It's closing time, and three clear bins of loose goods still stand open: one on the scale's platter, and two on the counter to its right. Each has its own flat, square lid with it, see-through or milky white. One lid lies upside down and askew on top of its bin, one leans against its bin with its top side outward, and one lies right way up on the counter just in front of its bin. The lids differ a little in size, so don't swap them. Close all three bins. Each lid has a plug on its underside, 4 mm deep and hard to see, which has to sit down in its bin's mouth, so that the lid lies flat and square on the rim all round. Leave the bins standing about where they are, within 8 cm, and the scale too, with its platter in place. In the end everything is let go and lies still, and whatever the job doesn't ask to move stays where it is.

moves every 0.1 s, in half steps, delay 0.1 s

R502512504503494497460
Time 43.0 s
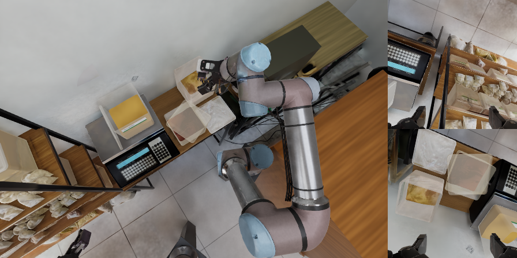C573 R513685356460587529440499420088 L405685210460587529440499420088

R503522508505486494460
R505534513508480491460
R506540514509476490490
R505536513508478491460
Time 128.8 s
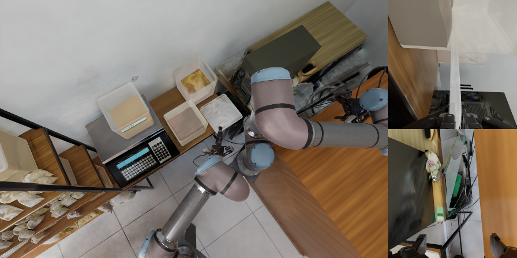C573 R666726343474591531541540418088 L544799344518505598501400505008

L495452512496506504492
L495452512497504506492
L495454512497504506492
L495454509497504506492
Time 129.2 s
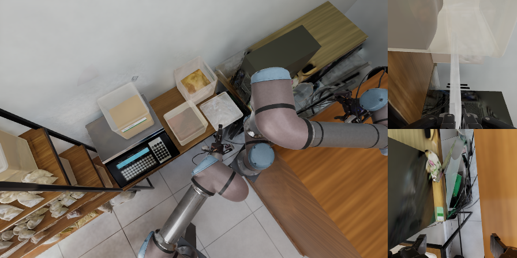C573 R666726343474591531541540418088 L544794345519506598503400506008

L493454507497506506492
L493454505497506506492
L493452505497506506492
L492452503499506507492
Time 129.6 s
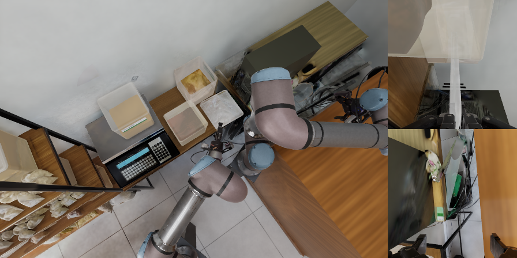C573 R666726343474591531541540418088 L543788346521508597505400507008

L492454503499506507492
L490454505500506506492
L490454505500506506492
L487454505500508506492
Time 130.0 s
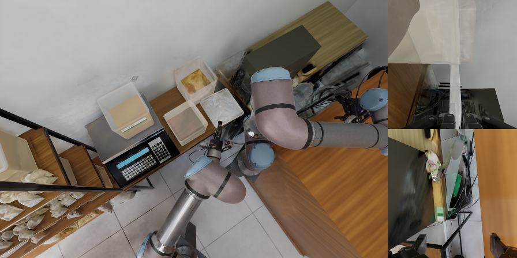C573 R666726343474591531541540418088 L542782347523509597508401507008

L487454505499508504492
L487454505499508504492
L487454505499506504492
L486456506499506504492
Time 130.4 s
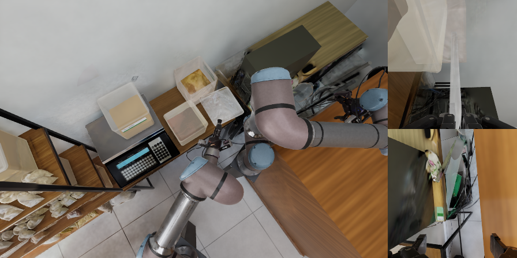C573 R666726343474591531541540418088 L541777347526510596510401507008

L485456508499506504492
L481456509
L479456511
L479456511499504501492
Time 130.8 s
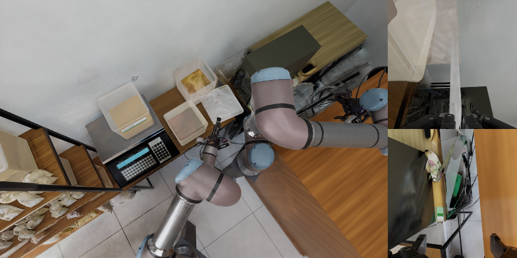C573 R666726343474591531541540418088 L539771348528510595512401507008

L481458512
L481462515
L478464518499504499492
L478464521498502496492
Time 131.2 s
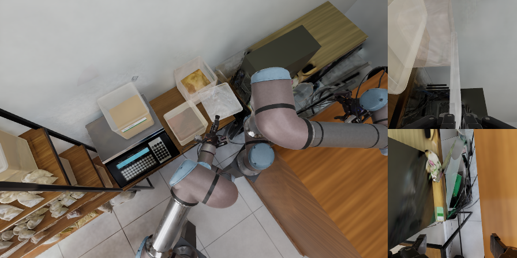C573 R666726343474591531541540418088 L536766349530511595512401508008

L476464524497502494492
L477464525497502494492
L477466525497502494492
L476468527498500493492
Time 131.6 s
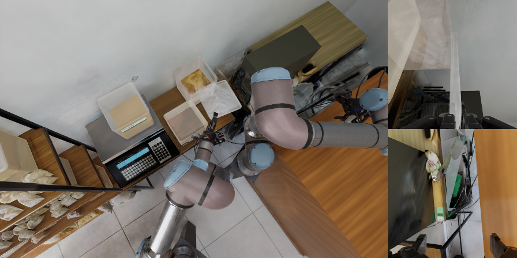C573 R666726343474591531541540418088 L534762352531512594511401509008

L476470529497500492492
L474472531495498490492
L475472534495498490492
L475472534495498490492
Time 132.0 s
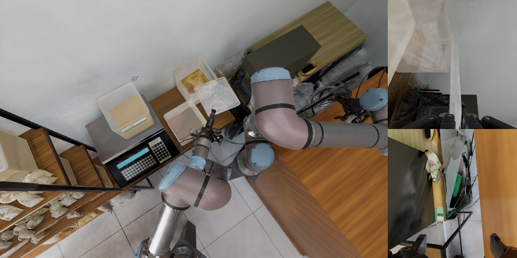C573 R666726343474591531541540418088 L531759355531512594507401510008

L475474534495498490492
L475476534494498489492
L476478535494496489492
L475478536494496489492
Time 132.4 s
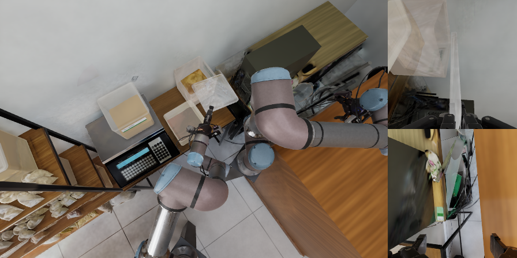C573 R666726343474591531541540418088 L528756359531513594503401512008

L475480539492496488492
L475480539492496488492
L476480538492496488492
L476480538492496488492
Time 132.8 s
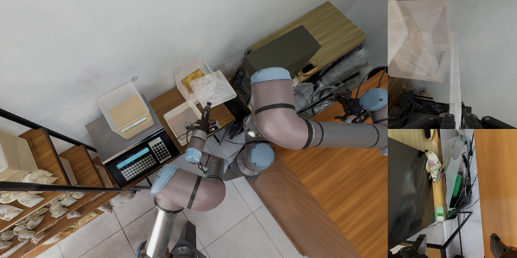C573 R666726343474591531541540418088 L525754364530514594498401515008

L476482538492496488492
L475482539491496489492
L475482539491494489492
L473482541490494488492
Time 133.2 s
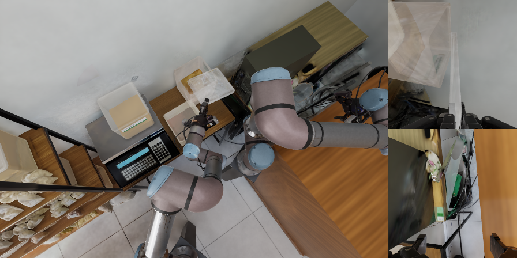C573 R666726343474591531541540418088 L522751368529516594493402519008

L475484539490494488492
L475484539490494488492
L475484539488496489492
L475484539488496489492
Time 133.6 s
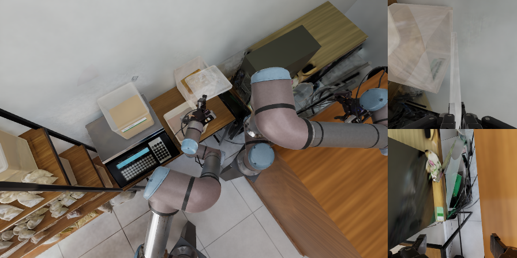C573 R666726343474591531541540418088 L519750373527519594488403523008

L475482539488496489492
L475482539487496488492
L475484539487494488492
L475484539485494489492
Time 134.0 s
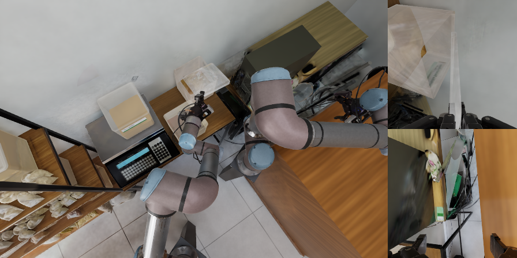C573 R666726343474591531541540418088 L516748377527522594483405528008

L475484539485494489492
L475484539484496491492
L476482538484496491492
L478484536486496492492
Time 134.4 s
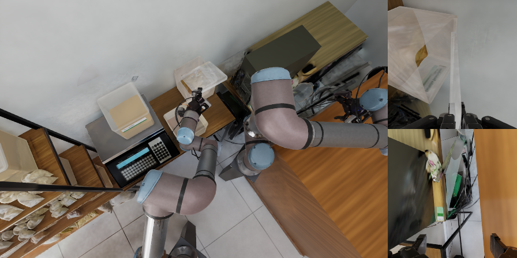C573 R666726343474591531541540418088 L512746382526527593478408533008

L477484534486496492492
L481486529488496492492
L483486528488496492492
L484488523490498493492
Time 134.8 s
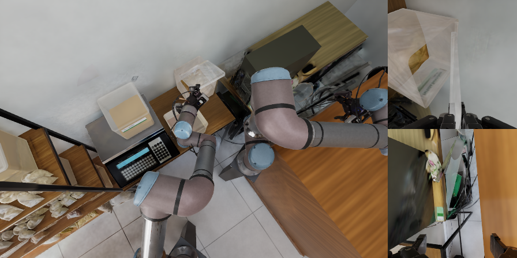C573 R666726343474591531541540418088 L510745386525532591474411538008

L485488522488498495492
L487490520490498496492
L488490519490498496492
L489490517491498498492
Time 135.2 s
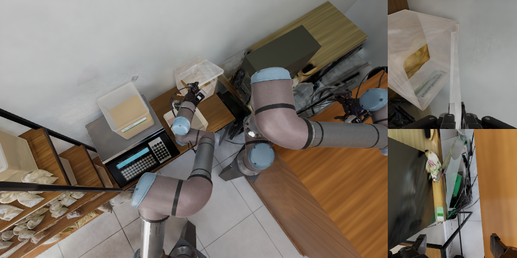C573 R666726343474591531541540418088 L508744388525536590472414542008

L491490516493498496492
L489492515494498497492
L491492513494498497492
L492492512
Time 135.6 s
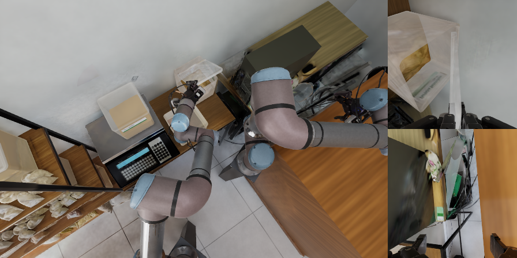C573 R666726343474591531541540418088 L507743390525538589471415545008

L493494510496500499492
L495494509496500499492
L495494509
L495494509497500497492
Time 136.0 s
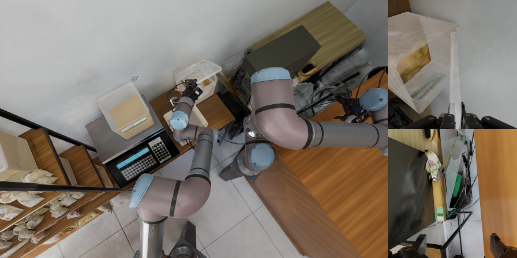C573 R666726343474591531541540418088 L506742391525540588470417546008

L495494509497498497492
L496494507
L496496507496498499492
L496496507
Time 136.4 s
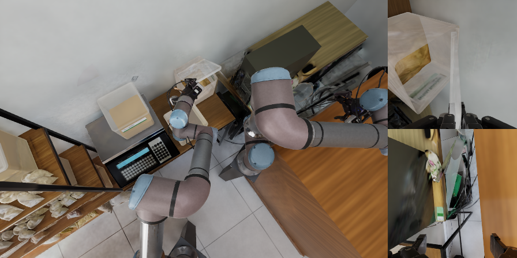C573 R666726343474591531541540418088 L505742392525541588469417547008

L495494509
L495494509496500499492
L495494509
L496494507
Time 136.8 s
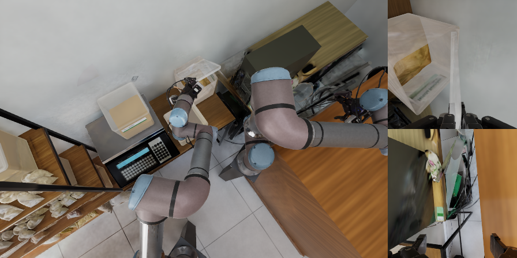C573 R666726343474591531541540418088 L505742393524542587469418548008

L497496506
L499496504
L499496501
L499498501
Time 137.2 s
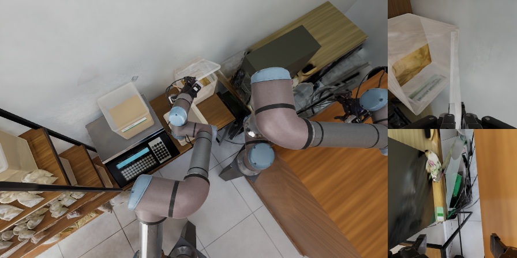C573 R666726343474591531541540418088 L504741394525543587468419549008

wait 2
L500504500
L500510500
L500514500
L500518500
L500520500
L499516499
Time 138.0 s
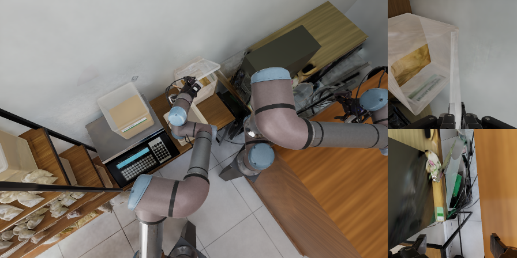C573 R666726343474591531541540418088 L504741394525543587468419549008

L499514499499500499536
L499512499499500499536
L500510500499500499536
L501510499499500499536
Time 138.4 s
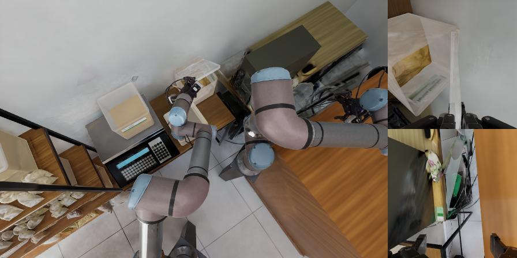C573 R666726343474591531541540418088 L504742394525543587468419549013

L501508499497500500525
L500506500500500500511
L500504500
hold
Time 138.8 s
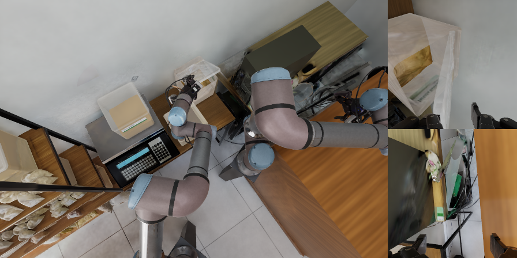C573 R666726343474591531541540418088 L504743394525543587468419549044

hold
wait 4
L501510496
L504522493
L505526491
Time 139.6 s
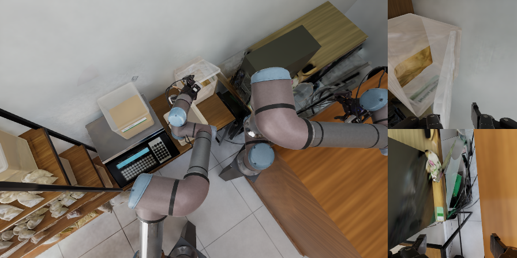C573 R666726343474591531541540418088 L504744394525543587468419549044

L508534488
L512538487
L509530490
L511534488
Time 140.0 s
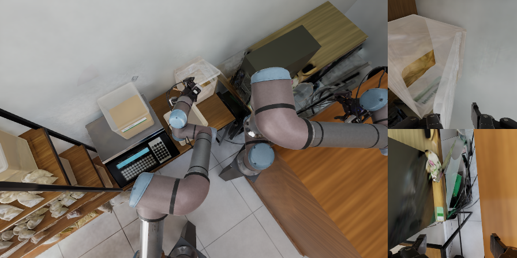C573 R666726343474591531541540418088 L505747393525543587468419549044

L511536488
L508530491
L508534491
L508536491
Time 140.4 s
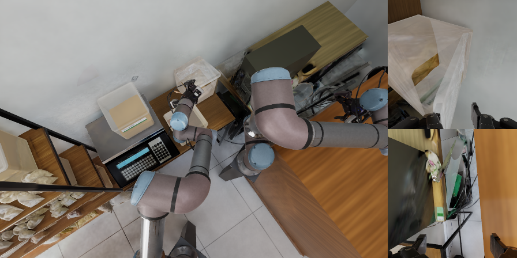C573 R666726343474591531541540418088 L506751391525543587468419549044

L507530493
L508534491
L508536491
L507530493
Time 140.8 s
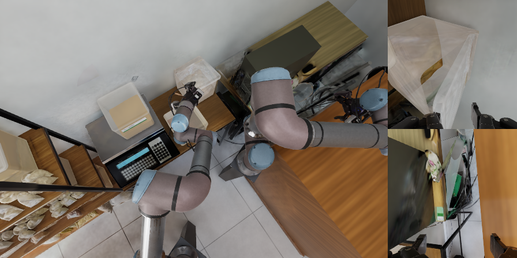C573 R666726343474591531541540418088 L506755390525543587468419549044

L505534494
L505538494
L504530496
L504534496
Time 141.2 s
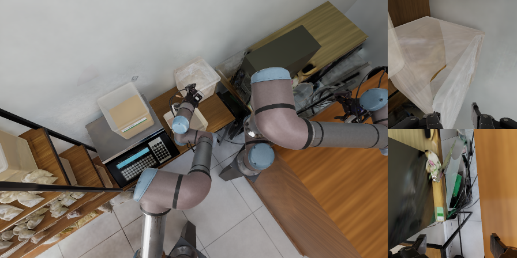C573 R666726343474591531541540418088 L507759390525543587468419549044

L506538497
L506532497
L506536497
L504538498
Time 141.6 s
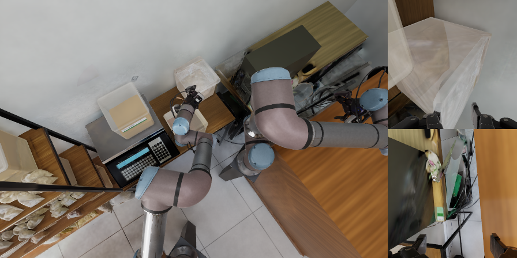C573 R666726343474591531541540418088 L507763389525543587468419549044

L504530498
L503530500
L503528500
L504520496
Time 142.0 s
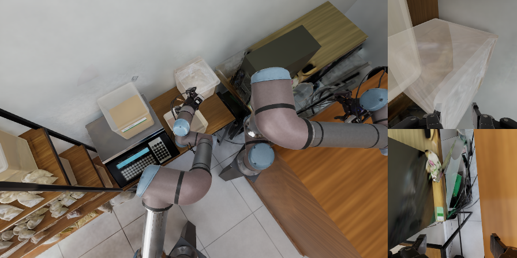C573 R666726343474591531541540418088 L507767389525543587468419549044

L508514491
L519508491499504507500
L531506493501506514500
L541502494500510521500
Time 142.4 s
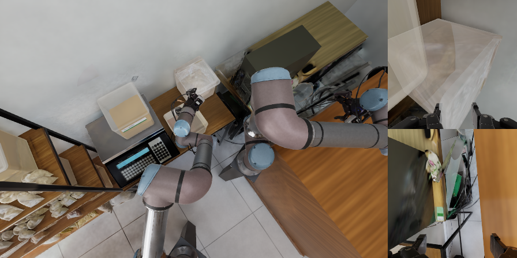C573 R666726343474591531541540418088 L508769388525543587469419549044

L538498497501508520500
L540494498501510523500
L540494498502510524500
L542494498502512524500
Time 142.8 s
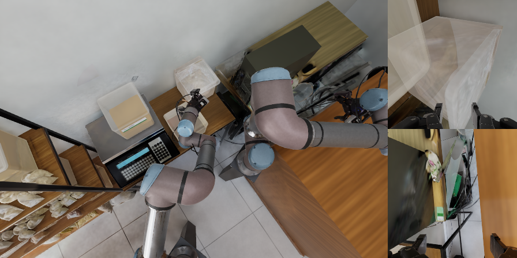C573 R666726343474591531541540418088 L512770388524545586477416550044

L540494498502510524500
L538494500502510521500
L535494500501510520500
L534494499502508518500
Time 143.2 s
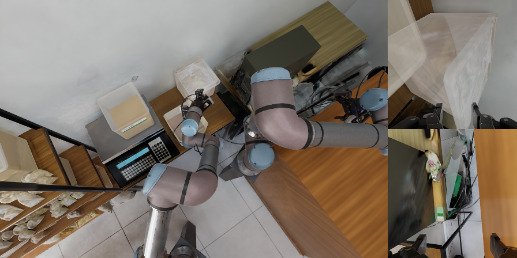C573 R666726343474591531541540418088 L517770387523547585488414550044

L531492499501508517500
L530492500502508515500
L527492500501506514500
L523492502502506513500
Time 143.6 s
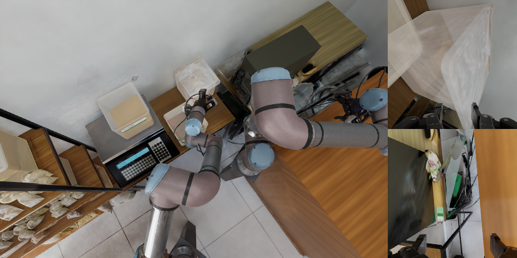C573 R666726343474591531541540418088 L520770387523548585496414550044

L520492502502504510500
L518492501502504510500
L518492501502504507500
L516492501502504507500
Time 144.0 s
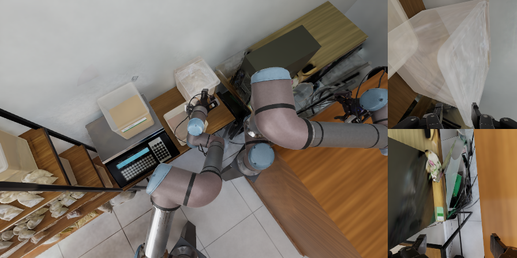C573 R666726343474591531541540418088 L522770387522549584501413550044

L516492501502504507500
L514492502502504507500
L513492501502504507500
L513492501500502506500
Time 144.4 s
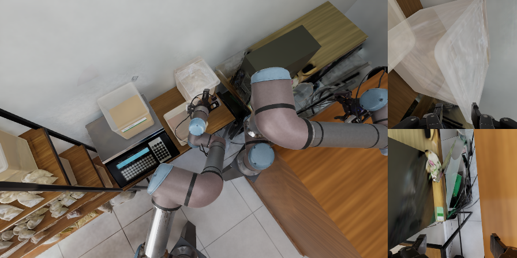C573 R666726343474591531541540418088 L524770387522549584505413550044

L513492501500502506500
L513492501
L513492501502502504500
L510492501502502504500
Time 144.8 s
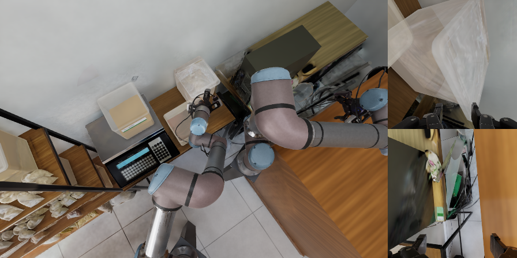C573 R666726343474591531541540418088 L525770387521550584507414550044

L510492501502504504500
L510492501502504504500
L510492501500504506500
L513492501500502506500
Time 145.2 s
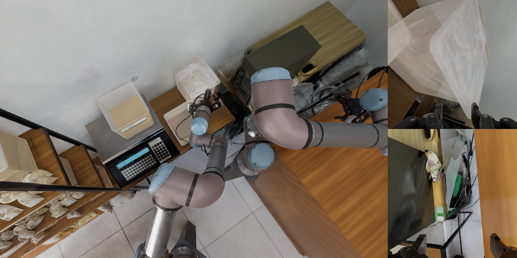C573 R666726343474591531541540418088 L526770387521550584510413549044

L511492500
L510492501
L507492501
L504494501
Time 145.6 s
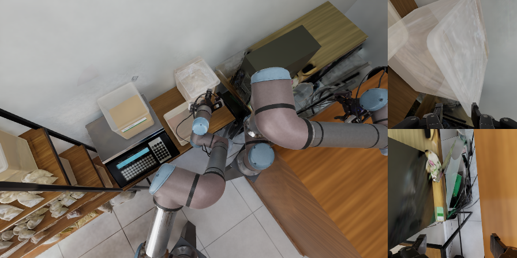C573 R666726343474591531541540418088 L527770387521551584512414549044

L504494501
L503492503
L501494501
L501494501
hold
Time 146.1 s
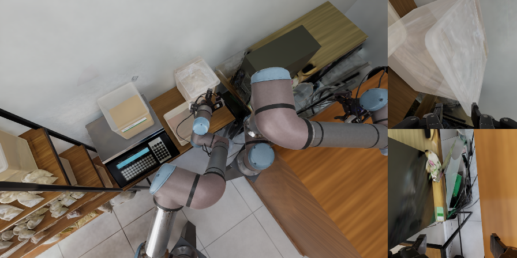C573 R666726343474591531541540418088 L527769387521551584512414549044

hold
hold
hold
hold
L497504500500502500460
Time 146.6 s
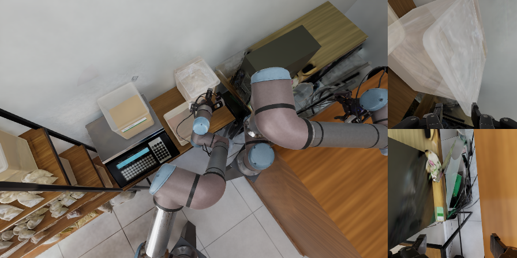C573 R666726343474591531541540418088 L527768387521550584512414549044

L494506503500502500460
L492506506500502500460
L488506508
L489508509500500500470
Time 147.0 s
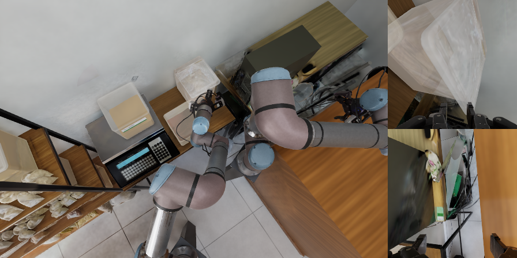C573 R666726343474591531541540418088 L527768388522550584512413549024

L489508509500500500483
L488508513
L488506516
L488506519
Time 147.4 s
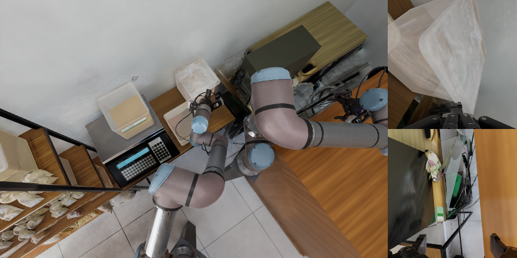C573 R666726343474591531541540418088 L526768389522550584512413548001

L489506517
L489506517
L491506516
L489506515
